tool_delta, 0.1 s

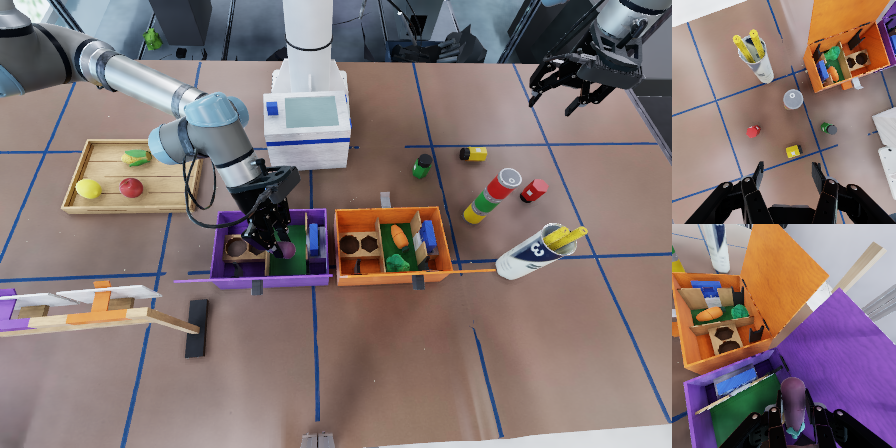R -85 632 243, 36 79 -50, -40 -36 -85, 35. L 487 477 518, 0 100 -1, -96 0 29, 75. Camera 793, 4 90 43, 100 -5 0

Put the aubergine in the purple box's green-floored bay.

R497497506500500500465 L500500500500500500499
